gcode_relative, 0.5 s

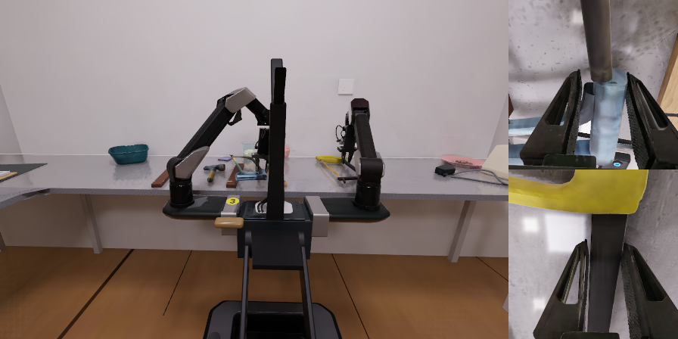R 472 -421 31, 11 1 -99, 3 -100 -1, 22. L 247 41 46, -3 8 -100, 8 -99 -8, 31. Camera -787 40 389, 95 3 -31, 4 -100 0

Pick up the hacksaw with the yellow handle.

T1 G91 G1 X-27.5 Y31.2 Z22.9 A-0.5 B0.5 C-9.7 S0.0
T2 G91 G1 X-2.3 Y59.5 Z30.5 A-0.4 B0.3 C-3.0 S0.0
